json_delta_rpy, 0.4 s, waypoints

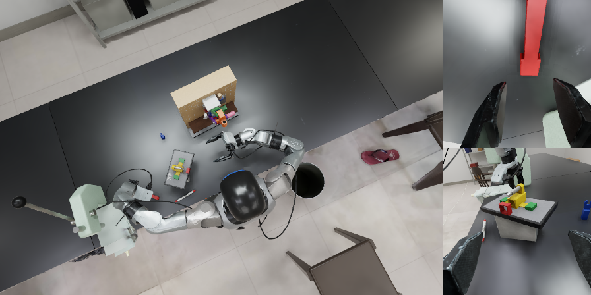R 237 24 130, 5 99 -12, 99 -7 -12, 82. L 245 407 49, 18 18 -97, -72 69 0, 42. Camera 17 69 1189, 20 -8 -98, -41 -91 -1

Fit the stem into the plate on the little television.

{"right": {"position": {"x": -0.1, "y": 0.0, "z": -0.1}}, "left": {"position": {"x": 3.8, "y": 7.3, "z": -31.1}, "rotation": {"roll": 0.7, "pitch": 0.2, "yaw": 0.0}}}
